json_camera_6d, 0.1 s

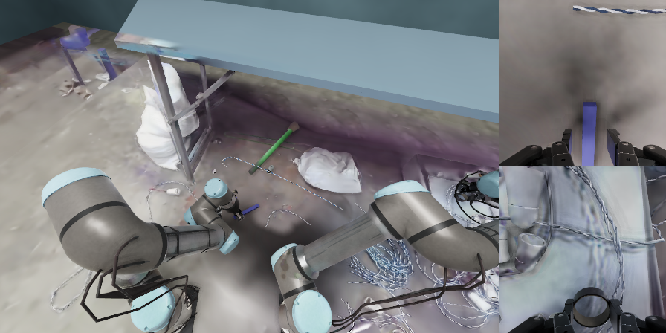R 933 128 908, 11 43 90, -85 -42 31, 43. L -52 225 1019, 24 48 84, -50 -69 53, 42. Camera 979, 2 -62 -78
{"right": {"position": [0.933, 0.128, 0.908], "rotation": [-0.512, 0.799, -0.316, -0.851, -0.422, 0.311], "gripper": 0.043}, "left": {"position": [-0.052, 0.225, 1.019], "rotation": [-0.832, 0.551, -0.071, -0.499, -0.685, 0.531], "gripper": 0.042}}

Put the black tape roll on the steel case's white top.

{"right": {"position": [0.940, 0.138, 0.944], "rotation": [-0.506, 0.802, -0.318, -0.855, -0.417, 0.307], "gripper": 0.003}, "left": {"position": [-0.052, 0.236, 1.033], "rotation": [-0.832, 0.551, -0.070, -0.498, -0.685, 0.531], "gripper": 0.042}}
